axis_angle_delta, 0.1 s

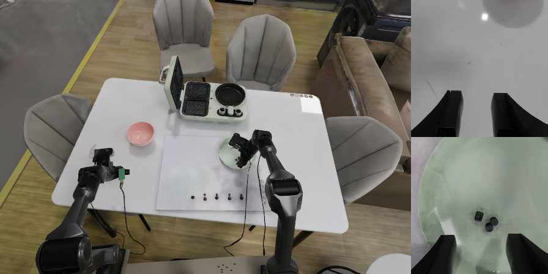R 465 -173 51, 10 20 -97, 91 -41 1, 42. L 292 347 143, 47 9 -88, 17 -98 -1, 24. Camera -99 -29 1029, 56 3 -83, 9 -100 3

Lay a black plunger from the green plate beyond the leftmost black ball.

right position: 0.2 1.0 0.7; rotation: 0.97 -0.24 0.00 2.0; gripper: 4.2
left position: 0.0 0.0 0.0; rotation: -0.84 -0.54 0.09 0.1; gripper: 2.3
